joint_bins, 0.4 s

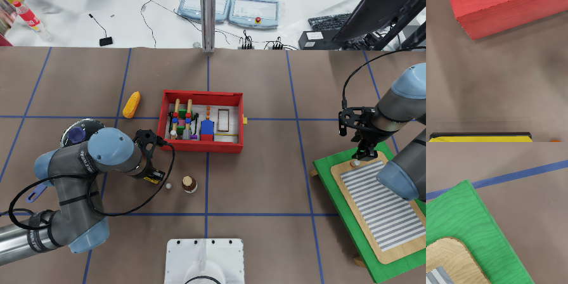R joints 53 -87 121 -108 120 -37, 402 -498 172, -11 -20 -97, 97 -24 -7, 58. L joints -25 -113 -112 -89 -107 -52, 333 188 88, 0 0 -100, -35 -94 0, 43. Camera 188 -20 788, 36 -1 -93, 0 -100 1

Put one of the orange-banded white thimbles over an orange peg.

131 115 139 127 128 147 172 128 128 128 128 128 128 9
